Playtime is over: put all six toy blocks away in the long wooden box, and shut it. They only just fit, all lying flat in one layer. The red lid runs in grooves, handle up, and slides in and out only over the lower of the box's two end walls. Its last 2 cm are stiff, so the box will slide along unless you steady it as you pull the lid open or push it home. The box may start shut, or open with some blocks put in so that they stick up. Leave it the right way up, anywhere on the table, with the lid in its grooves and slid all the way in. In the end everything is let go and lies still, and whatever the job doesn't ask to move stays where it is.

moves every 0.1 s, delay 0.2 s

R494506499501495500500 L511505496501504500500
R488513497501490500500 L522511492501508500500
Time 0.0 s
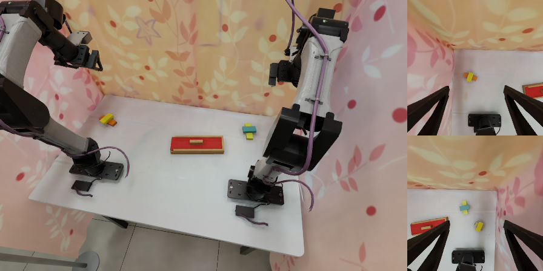C552 R574599379508589544599499484090 L395604402507590544599500484090

R483517496502486500500 L531515488502511499492
R479514499505483499500 L534512488504512499492
R477512501507481499500 L534511490505511498491
R477512503508480500500 L535511491506511498495
R477512503508480500500 L534512492505511498493
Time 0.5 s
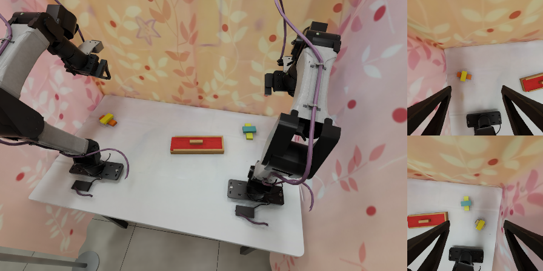C552 R569607376502590543600499497090 L405611397514590541595499469080

R477513504508480500500 L534512493505510498500
R476513503508480500500 L534512494506510498494
R476512503508480501500 L535512493506510498500
R476512503508480501500 L534512493506510497494
R476513503507480501500 L534510494506510497495
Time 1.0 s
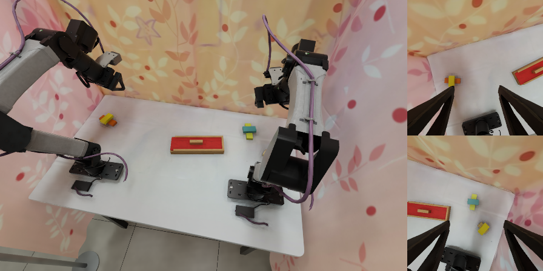C552 R563615374493589545599500516090 L418618392522589539589499454071

R475513502507480501500 L535511494505509496493
R475513502507480501500 L536511493505509496495
R475513501507480502500 L536511493505509496494
R475513501507480502500 L536511493505510496500
R475514501507480503500 L536510494505510495493
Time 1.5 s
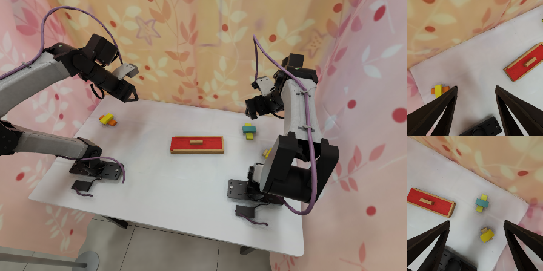C552 R555624373482588544593501537090 L432625387530588536579499439061

R475514501507480503500 L537511494505510495495
R475513500508480503500 L538512494504510495494
R474513500508480503500 L539513493504510496500
R474513500507480503500 L540513493504510495493
R474513500507480503500 L540512493504510495495
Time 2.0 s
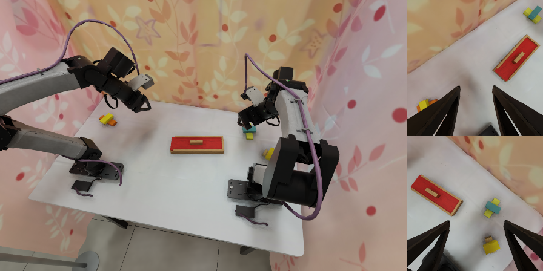C552 R547633371470586541582502557090 L447632382538587532566499425051

R474513500507480504500 L540512493504510495493
R474515499506481504500 L540512493504510495500
R474515499505481504500 L541512492504511494500
R474516499505481505500 L541512491503511494500
R475516499505481505500 L541512491503512494500
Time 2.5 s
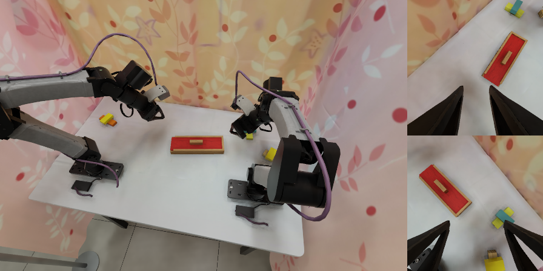C552 R540640370460584536569501572090 L459639377544586527554499416042

R475516499505480505500 L542512490503513494500
R475515499505480505500 L542512489503513494500
R475515498505480505500 L543512487503514494500
R478514498505481506500 L543512486502515494500
R480513498504481506500 L543512486502515493500
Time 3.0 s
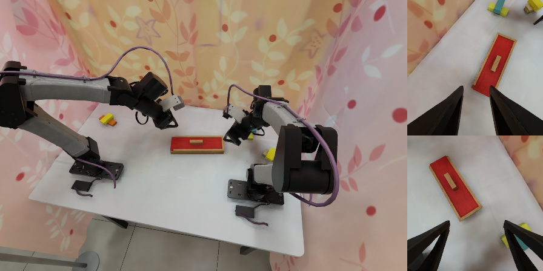C552 R532650368450583526550502587090 L474647373550584521540499408042

R485506500504486505500 L533505491502511494500
R486504499504486505500 L531502492502511493500
R487503497504486505500 L530500493502511493500
R488505496502486505500 L529500493502510493500
R489505496501486505500 L527501493502511493500
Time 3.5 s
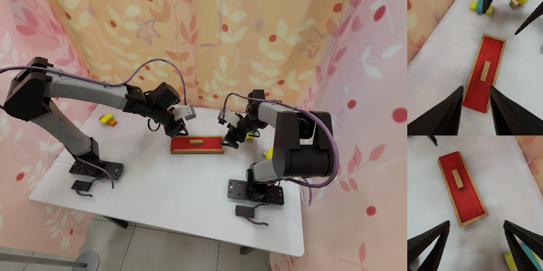C552 R528654369445581520535501594090 L484654370553583514527499404042

R490503496501486506500 L524498494502511493500
R491501497502486506500 L523498495501511493500
R492497499503490505500 L518497496501509494500
R492495500503489505500 L516497497501510494500
R493495500502489505500 L515496497501510494500
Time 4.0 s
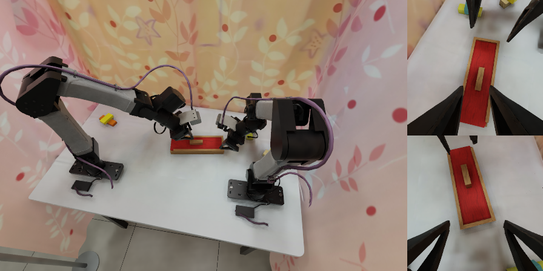C552 R527659367441580512522502597090 L488657368556582509518499402042

R493497500500488506500 L515499497501511494500
R494498498500486506500 L513501497501513495500
R495498496499484506500 L511502499501515494500
R495496496500487506500 L508500500501511495500
R495494496500492506500 L508498500500508495500
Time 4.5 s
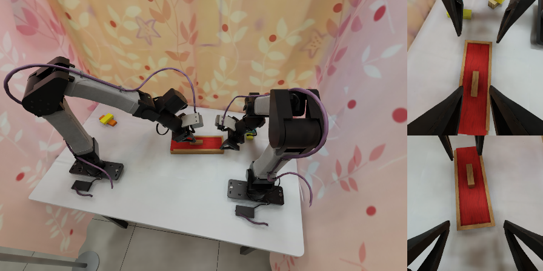C552 R526660369439579504507500600090 L491659367559581502505498400042

R495493495499495505500 L507497498500505496500
R496494496498498505500 L506497499500504497500
R496494496498499505500 L505498500500503497500
R496494497498499505500 L505498501500502497500
R496495497498499504500 L504498501
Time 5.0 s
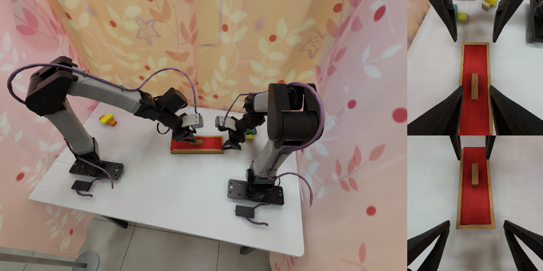C552 R526660369437578501501499600090 L492659367561579499500499400042

R497496498 L503498501
R499498499
hold
hold
hold
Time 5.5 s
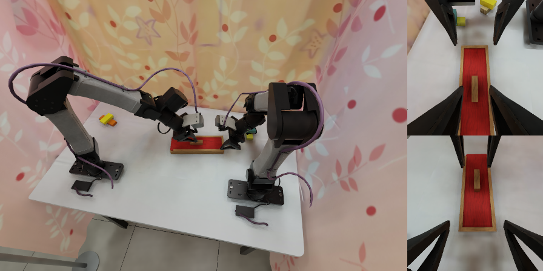C552 R525659368434575499500501600090 L494659367563578498498499400042

hold
R501509501 L499509501
R502516502 L499516502
R502518502 L498518502
R502519501 L497518501
R502517500 L498513500
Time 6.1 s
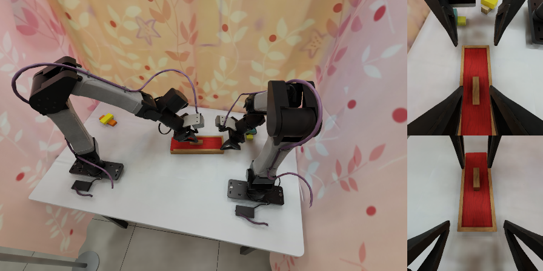C552 R525662369434575498500502600090 L494662368562578498499499400042

R502516500 L499511500
R501512499 L499509499
R501511499 L499509499
R500511498 L498509499
R500512497 L498509499
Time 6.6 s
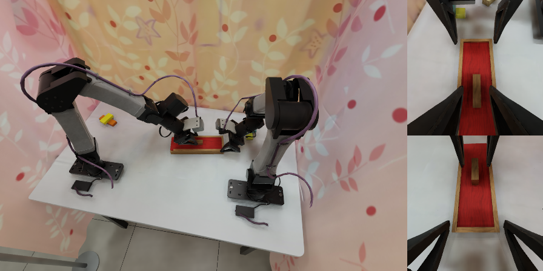C552 R525666369434575499500501600090 L494666368563578498499499400042

R500512497 L497510499
R500512497 L497510499
R500509497 L497508498
R500507497 L497506498
R500505497 L497504499
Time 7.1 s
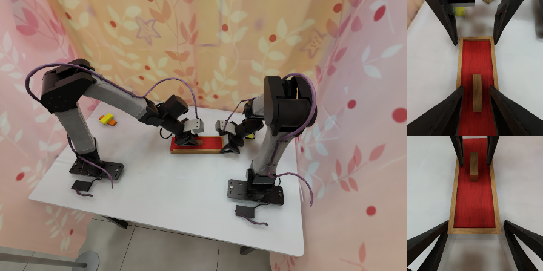C552 R525669369434575499500501600090 L494668368563578498499499400042

R500505497 L497503498
R500505496 L497504498
R500504495 L497504498
R500503496 L498502499
R500502498
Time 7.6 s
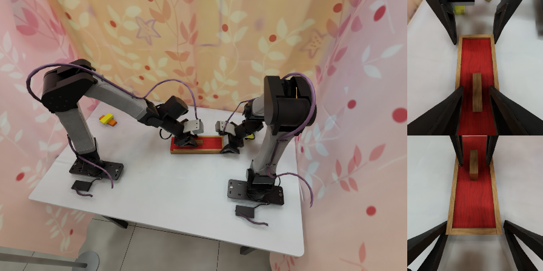C552 R525669369434575499500501600090 L493669368563578498499499400042

hold
hold
hold
hold
R501500499500500499480 L500500500500500501464
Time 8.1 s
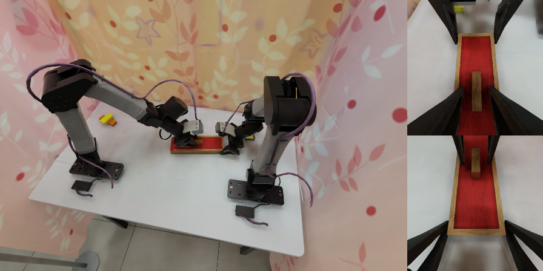C552 R525670369434575499500501600090 L493669368563578498499499400042

R501500500500500499480 L500500500500500501464
R501500500500501499487 L500500500500500501483
R501500500500501499491 L500500500500500501493
R501500500500500499491 L500500500500500501493
R501500500500500499491 L500500500500500501493
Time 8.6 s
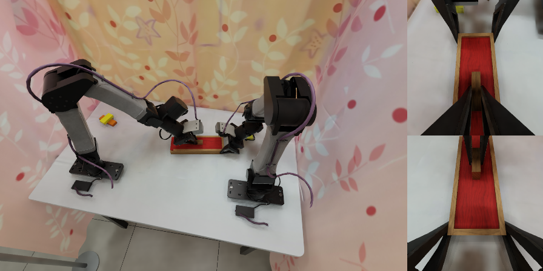C552 R525670369434575499500501600079 L493669368563578498498499400014

L487500500
L474501500
L461501500
L451501500
L450501500
L454501499
L455501500
L456501500
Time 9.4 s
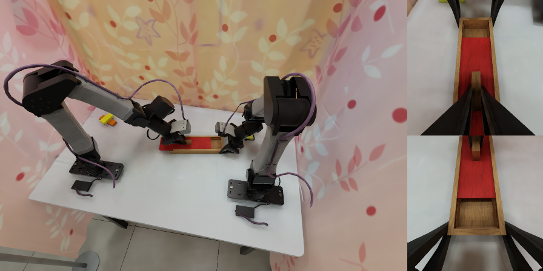C552 R525670369434575499500501600079 L479669368563578498499498400014

L456501499
L456501499
L457500499
L460500499
L463500499
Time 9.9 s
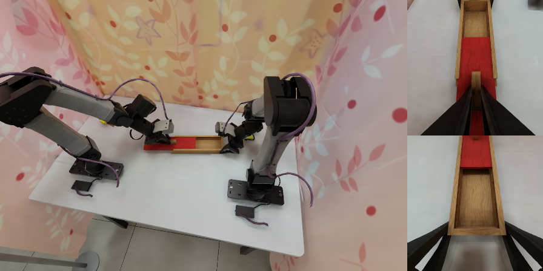C552 R525670369434575500500501600079 L462669368563578498499498400014

L466500499
L468500498
L470500498
L472500498
L473500498
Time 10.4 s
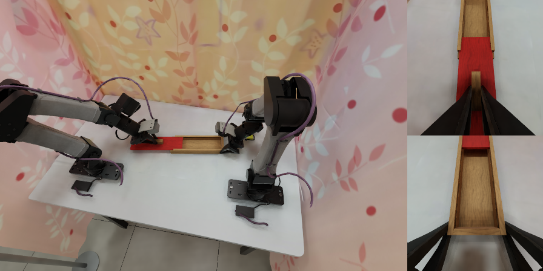C552 R525670369435576500500501600079 L449669368562578497499497400014

L474500498
L476500497
R499500500500500500514 L483494495
R499500500500500500511 L490489491499504499490
R499488501500501500509 L495483490499504499490
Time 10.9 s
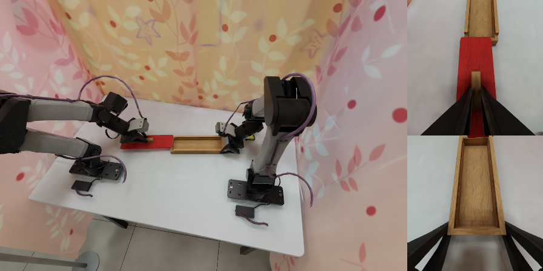C552 R526670369435576499500501600080 L438669369562579500502499400014

R498474503501503502500 L498477494499503498490
R501469508501511499500 L494479495499502497490
R505470512501518496500 L489485494498502497490
R510478514498524494500 L489496492498502498490
R514485515496527493500 L492503491498503497490
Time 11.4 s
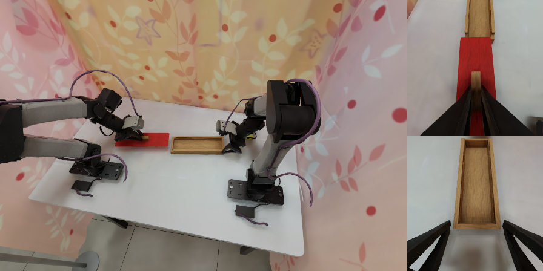C552 R527665368439579502502499600087 L434664369561580500501500400014

R517490516494529492500 L497506492499504497490
R519492517494529492500 L499510493498503497490
R520492519495530492500 L501510492499503497490
R520490522496530492500 L503509495500502496490
R521489525497530493496 L503506498501501496490
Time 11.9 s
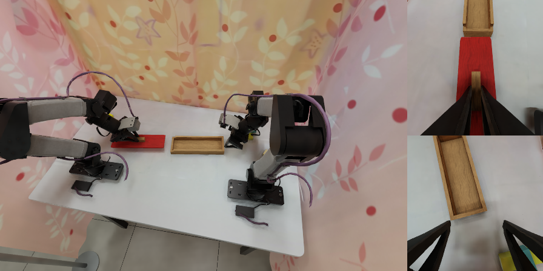C552 R534660370454588514532501595087 L430667368559580497499497400014

R521488527498530493500 L503506499500500496490
R521488526497530493500 L504505499500500496490
R522489525497530493500 L504505498500500496490
R522490525496530494500 L504504497500501496490
R522492523495530494500 L504503497500501496490
